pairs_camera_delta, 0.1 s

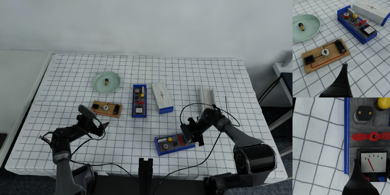R 220 206 915, -25 58 77, -26 -81 53, 42. L -215 107 840, 45 -19 87, 81 49 -31, 69. Camera 928, 1 -56 -83

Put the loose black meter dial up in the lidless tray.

R: position x=+0 y=+0 z=+0 rotation rx=-0.2 ry=+0.0 rz=+0.0 grip=-7 | L: position x=+0 y=+0 z=+0 grip=+1
